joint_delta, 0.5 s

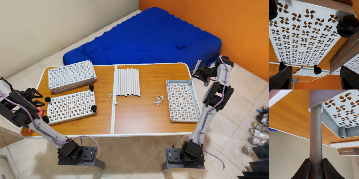R joints -26 149 140 -75 -46 98, 517 -432 116, 38 61 -69, -85 52 -1, 15. L joints 53 122 107 -88 27 -63, 277 555 150, 25 -43 -87, 87 49 1, 61. Camera -137 -37 947, 53 2 -85, 2 -100 -1

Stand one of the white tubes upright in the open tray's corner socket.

R486533550460468478485 L500500500500500500501
